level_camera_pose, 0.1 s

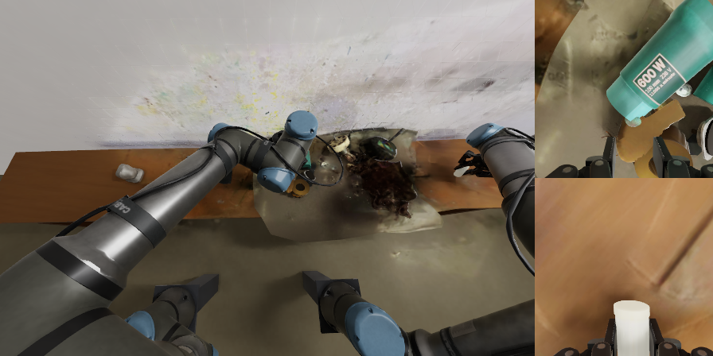R 867 705 296, 8 99 7, 66 0 -75, 29. L 83 642 245, 0 100 0, 88 0 48, 37. Camera 757, 1 94 34, 100 -1 0
R717676324508599507566500425029 L521661311500600500588500548037

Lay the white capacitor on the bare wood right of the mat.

R717683324509599507566500425000 L521661311500600500588500548036
